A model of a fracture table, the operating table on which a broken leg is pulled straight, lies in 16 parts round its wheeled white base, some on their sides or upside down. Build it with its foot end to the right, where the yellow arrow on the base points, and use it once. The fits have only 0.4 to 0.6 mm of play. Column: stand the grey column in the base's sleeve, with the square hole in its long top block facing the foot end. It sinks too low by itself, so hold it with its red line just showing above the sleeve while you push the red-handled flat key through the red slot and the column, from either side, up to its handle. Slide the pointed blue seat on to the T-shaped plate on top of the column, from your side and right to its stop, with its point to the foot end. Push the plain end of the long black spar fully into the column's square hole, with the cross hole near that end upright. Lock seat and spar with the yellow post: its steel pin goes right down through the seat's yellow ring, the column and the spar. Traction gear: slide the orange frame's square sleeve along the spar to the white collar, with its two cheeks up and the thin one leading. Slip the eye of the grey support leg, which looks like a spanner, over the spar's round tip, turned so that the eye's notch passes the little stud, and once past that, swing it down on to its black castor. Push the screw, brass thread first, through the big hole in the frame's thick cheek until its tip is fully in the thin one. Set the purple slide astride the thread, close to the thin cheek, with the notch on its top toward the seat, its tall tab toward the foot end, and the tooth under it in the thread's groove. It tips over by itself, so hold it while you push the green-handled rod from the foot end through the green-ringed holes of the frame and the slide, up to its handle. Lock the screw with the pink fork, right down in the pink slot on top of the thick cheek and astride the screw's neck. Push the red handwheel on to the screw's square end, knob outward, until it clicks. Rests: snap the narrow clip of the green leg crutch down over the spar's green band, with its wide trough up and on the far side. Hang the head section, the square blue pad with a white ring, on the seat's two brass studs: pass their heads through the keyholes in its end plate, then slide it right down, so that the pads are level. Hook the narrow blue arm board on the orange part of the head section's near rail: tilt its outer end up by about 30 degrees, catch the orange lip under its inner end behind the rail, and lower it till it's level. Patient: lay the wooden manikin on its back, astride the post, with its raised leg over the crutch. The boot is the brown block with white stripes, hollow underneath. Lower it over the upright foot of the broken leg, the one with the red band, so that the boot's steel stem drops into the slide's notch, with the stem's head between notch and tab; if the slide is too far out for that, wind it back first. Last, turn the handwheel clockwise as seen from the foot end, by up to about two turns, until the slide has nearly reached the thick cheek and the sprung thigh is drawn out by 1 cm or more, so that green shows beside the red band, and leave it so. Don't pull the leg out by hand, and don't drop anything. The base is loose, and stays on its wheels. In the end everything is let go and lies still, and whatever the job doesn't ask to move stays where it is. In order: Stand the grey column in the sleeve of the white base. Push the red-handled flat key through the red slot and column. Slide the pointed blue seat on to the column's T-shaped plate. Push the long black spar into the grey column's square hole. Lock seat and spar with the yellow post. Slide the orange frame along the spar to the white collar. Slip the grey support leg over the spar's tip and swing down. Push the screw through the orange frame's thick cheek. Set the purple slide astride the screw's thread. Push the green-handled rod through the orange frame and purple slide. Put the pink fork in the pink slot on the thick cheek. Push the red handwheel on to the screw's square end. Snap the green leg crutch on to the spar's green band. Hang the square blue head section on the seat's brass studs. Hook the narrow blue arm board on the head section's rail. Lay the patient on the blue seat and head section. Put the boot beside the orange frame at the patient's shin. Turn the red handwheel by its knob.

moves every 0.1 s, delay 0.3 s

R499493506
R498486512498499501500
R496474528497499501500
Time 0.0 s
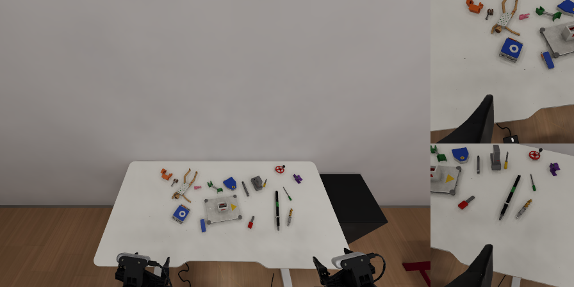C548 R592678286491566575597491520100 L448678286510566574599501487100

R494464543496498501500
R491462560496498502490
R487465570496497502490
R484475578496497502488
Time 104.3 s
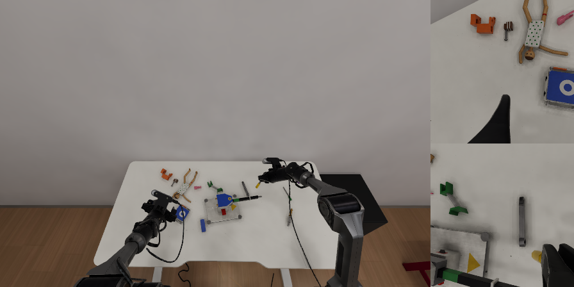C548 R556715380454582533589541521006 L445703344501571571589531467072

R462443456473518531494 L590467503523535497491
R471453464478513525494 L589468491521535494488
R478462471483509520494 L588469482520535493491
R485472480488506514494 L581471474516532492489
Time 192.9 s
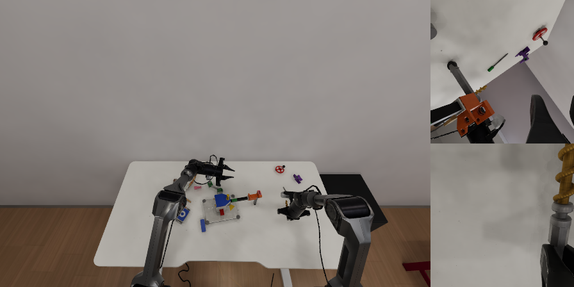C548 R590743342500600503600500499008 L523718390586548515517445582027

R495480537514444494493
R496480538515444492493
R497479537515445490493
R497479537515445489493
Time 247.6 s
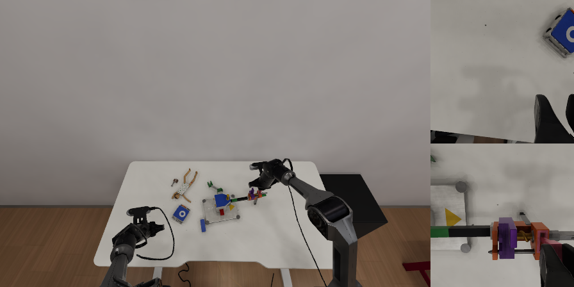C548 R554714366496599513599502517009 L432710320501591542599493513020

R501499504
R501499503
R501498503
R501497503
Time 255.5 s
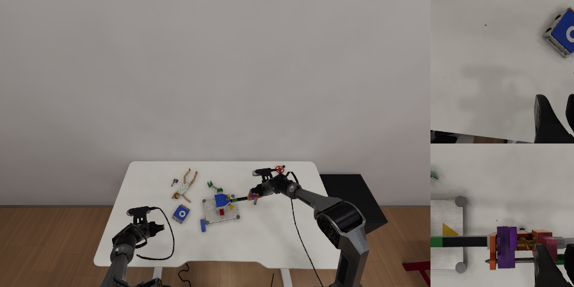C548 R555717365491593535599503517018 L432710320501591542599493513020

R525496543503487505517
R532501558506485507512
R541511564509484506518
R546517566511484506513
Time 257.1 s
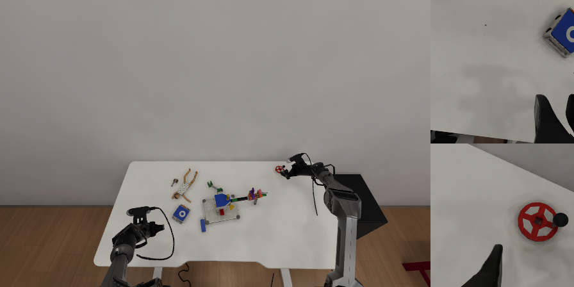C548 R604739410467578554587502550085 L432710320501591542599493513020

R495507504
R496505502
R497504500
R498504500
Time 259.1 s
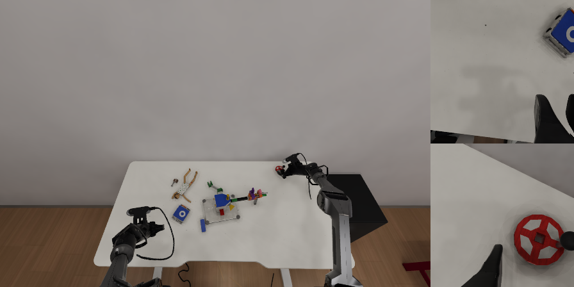C548 R601747417468576556586499551085 L432710320501591542599493513020

R496505504
R497503502
R497502500
R498501499499500501490
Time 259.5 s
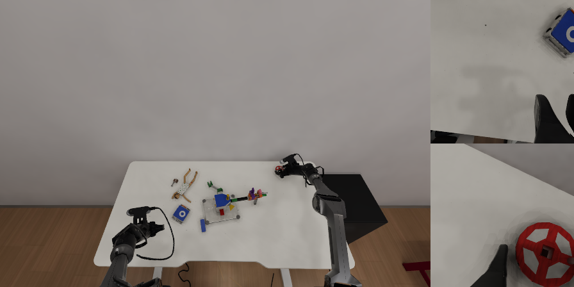C548 R600751420467576556586499551076 L432710320501591542599493513020

R498501499499500501490
R498501499499500501490
R498501499499500501494
R499500499500500501492
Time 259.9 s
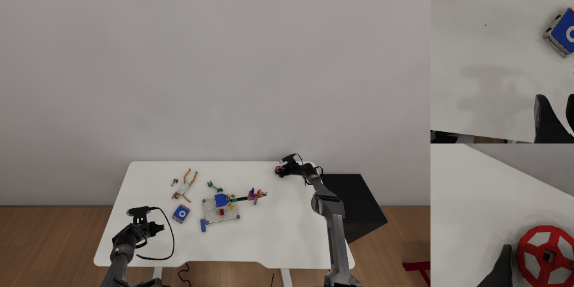C548 R599752420468576556586499551069 L432710320501591542599493513020

R499500500500500500494
R500500500500500500460
R499500499500500501460
R500500499500500500460
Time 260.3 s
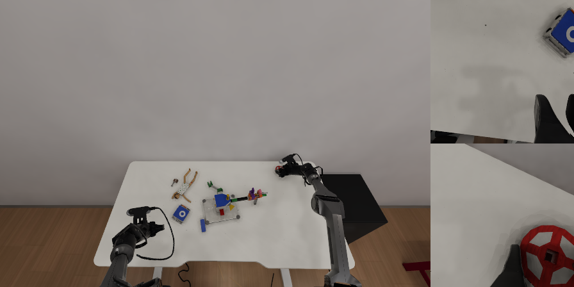C548 R599752420467576556586500551058 L432710320501591542599493513020

R500500500500500500460
R500500500500500500460
R500501499
R501490500
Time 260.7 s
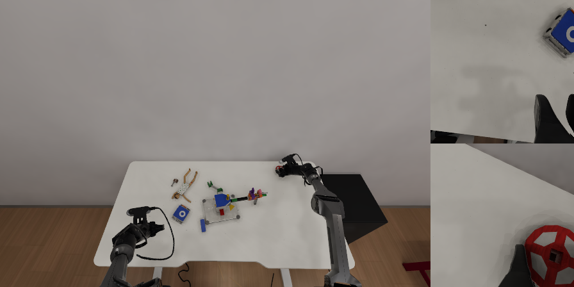C548 R599752420467576556586501551052 L432710320501591542599493513020

R501478500
R498470494497503504490
R497463490494505508490
R489475474485511519490
R483489461477516528490
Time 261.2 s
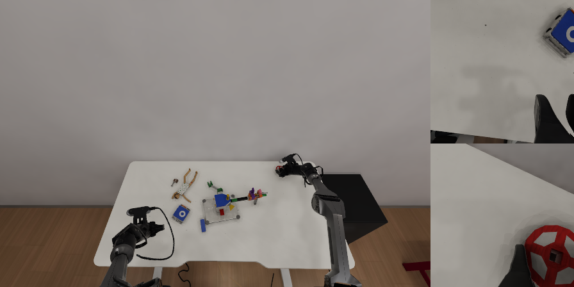C548 R599750419466577555586502551052 L432710320501591542599493513020

R480497451471521534490
R479498448468523536490
R478490449467525536490
R477484450467525535490
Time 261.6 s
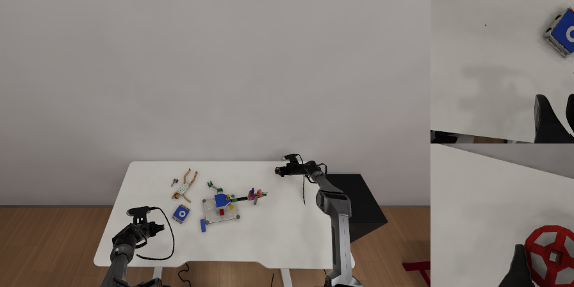C548 R593744410456578545588528538052 L432710320501591542599493513020

R477477452467525535490
R477474454468525534490
R479470457468525534490
R480468459468525533490
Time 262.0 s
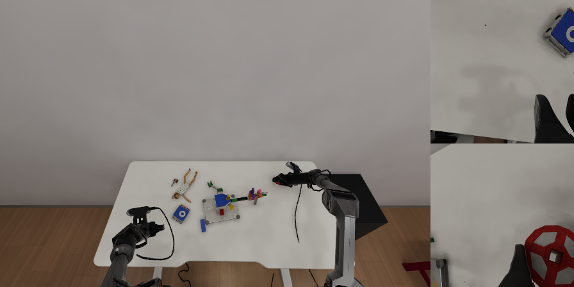C548 R585743391437571531574567496052 L432710320501591542599493513020

R484468466471522530490
R487470472474520526490
R487476481482514519490
R486481487488510513490
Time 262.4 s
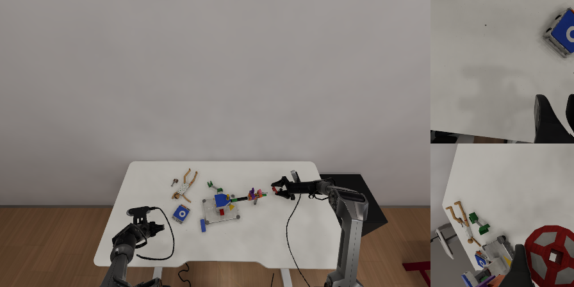C548 R577735376422556527539578452052 L432710320501591542599493513020

R486488493495505508490
R486491497498503504490
R487493498
R490494499
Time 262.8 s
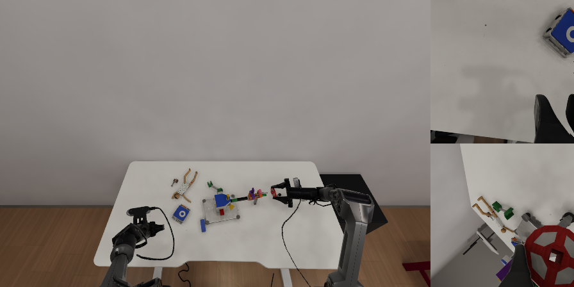C548 R573729369416546530515571432052 L432710320501591542599493513020

R495496501
R498497502
R499497502
R500498501
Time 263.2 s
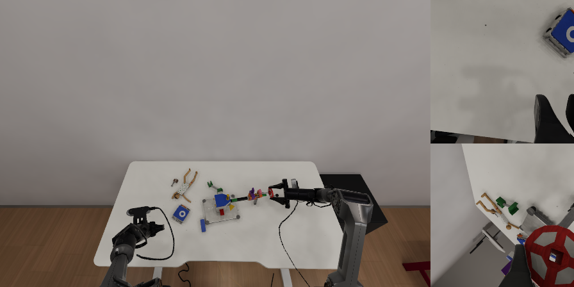C548 R569728368416544530512570430052 L432710320501591542599493513020

R500497501
R500498501
hold
hold
hold
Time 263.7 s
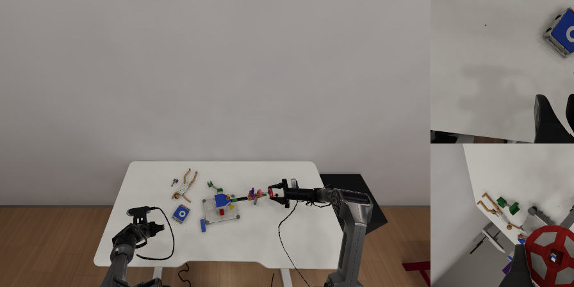C548 R569727368416544531512571430052 L432710320501591542599493513020

R498500500500499500490
R497501500
R496501500
R496500500
R496500500
R496500499
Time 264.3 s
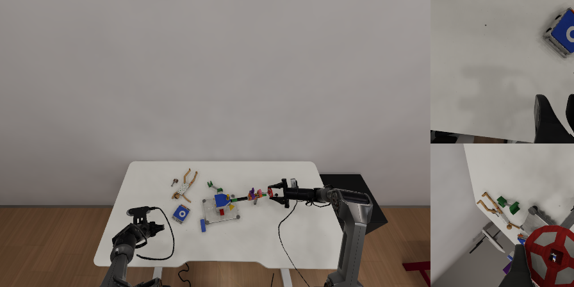C548 R568727368416544531512571431052 L432710320501591542599493513020

R495500499
R495501499
R496501499
R498500499
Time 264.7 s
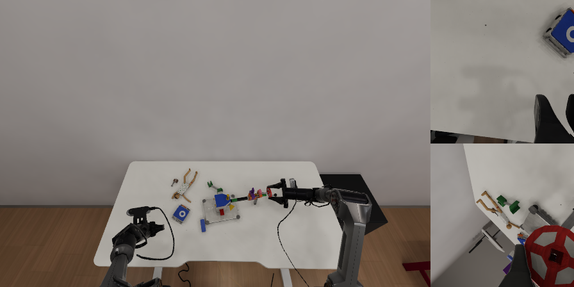C548 R567727368416544530512571431052 L432710320501591542599493513020

R498500499
R498500499
R498500499
R498500499
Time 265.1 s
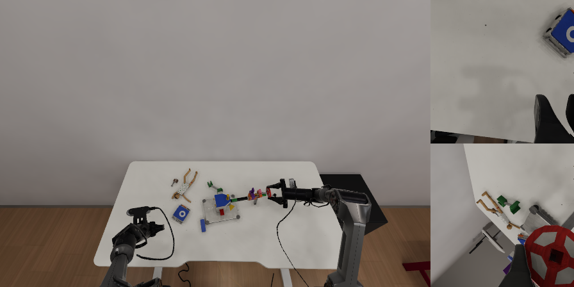C548 R566727368416544531512571431052 L432710320501591542599493513020

R498500499
R498500499
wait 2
R495500498499499500504
R491500498
R489500497
R488500497
R493500499
R496500500
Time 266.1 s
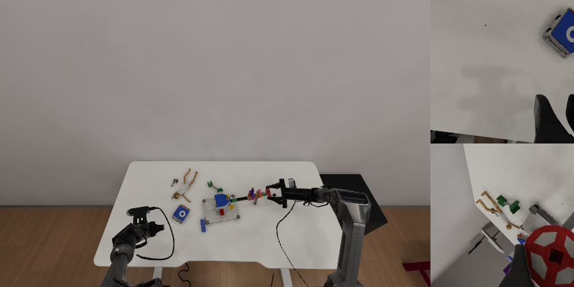C548 R565727368416545530513571431052 L432710320501591542599493513020

hold
hold
hold
hold
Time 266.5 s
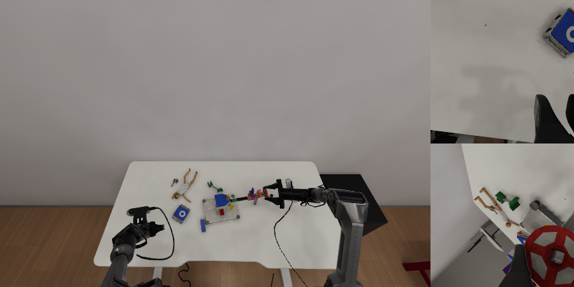C548 R562727367415545529513571430052 L432710320501591542599493513020

R500500500500501499490
hold
R501500500500500500516
R501500500500500500516
R501499500500500500511
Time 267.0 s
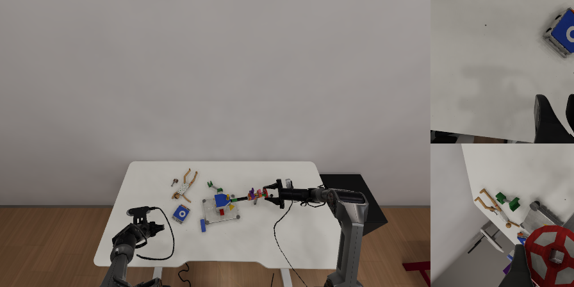C548 R562727367416545530513570430052 L432710320501591542599493513020

R502500501
R503500501
R503500501
R502500501
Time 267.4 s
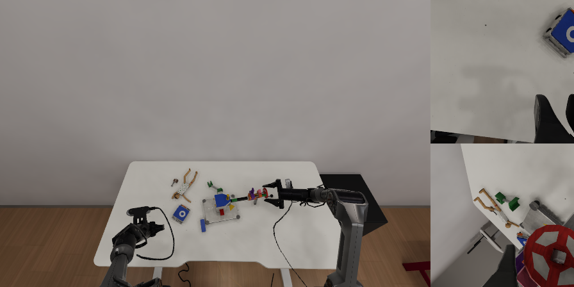C548 R561727367416545530513570430066 L432710320501591542599493513020

hold
R509495497 L501497511499500499500
R518490494 L503494522498500497500
R525487490500499499500 L507489545496499495500
R527487488500499498500 L513487562494500494500
R526488480502497492500 L522491573492499495509
R525489475503495487500 L528496577491498496509
R532490460507491476500 L536504575491497498511
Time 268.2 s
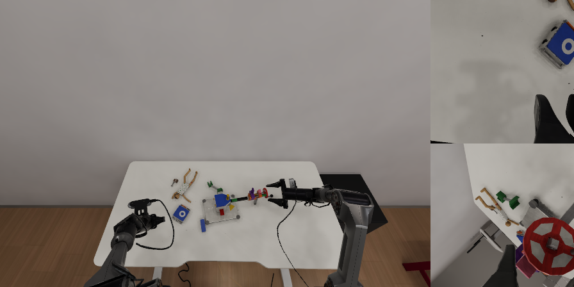C548 R566724366416545530514571431066 L432709329504592539598490514020

R540491450510488465500 L541509573492496499507
R550493441514486457500 L548515567493494500509
R556494437515484453500 L552519563494493502506
R562495437517484451500 L558524556495492503509
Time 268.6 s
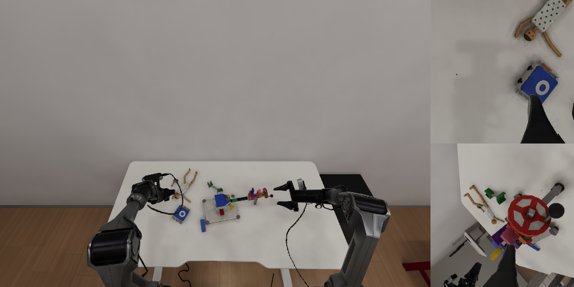C548 R574718357422557527529571436066 L442709356506595531598488517032

R564495439517483450500 L562527551496492504507
R560495448516484453500 L565530542498491505509
R554495456515485457500 L568532536500490505506
R543495469513489466500 L566532527501490505508
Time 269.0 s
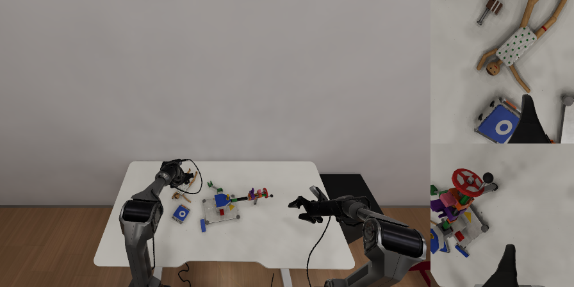C548 R590714335453584527572554456066 L459717377503597526597491524043

R534495478510491473500 L562531520503490505506
R526496487508494480500 L546527513503492504505
R520497491506496485500 L531524510503494504500
R515498495504497489500 L514517507502496502500
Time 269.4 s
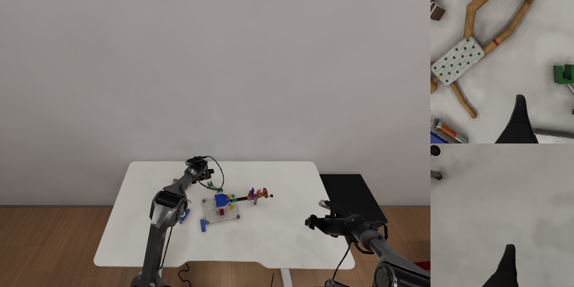C548 R604712320486592535594524476066 L482730389495597526594496533053

R511498497503498492500 L503512506501497502500
R509499499502499494500 L499506505
R507499500502500496500 L499502504
R507500501502501497500 L499498503
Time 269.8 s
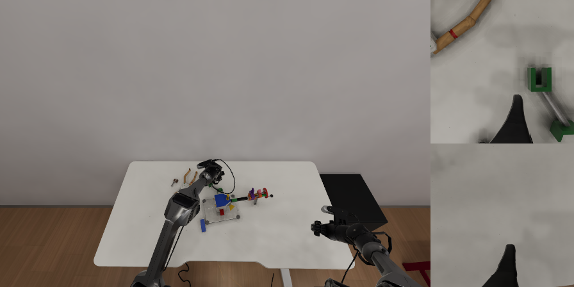C548 R609711317496592540598512482066 L492740392491596527593498538056

R506500502502501497500 L499496502
R506500502502501497500 L499495502
R506499502501501497500 L498494502
R504499501 L498495501
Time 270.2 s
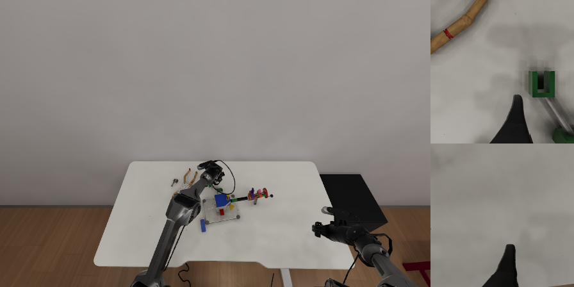C548 R610711316498592540598510483066 L492742393490596527593499538056

R502500501 L498495501
L499495501
L499496501
L500496501
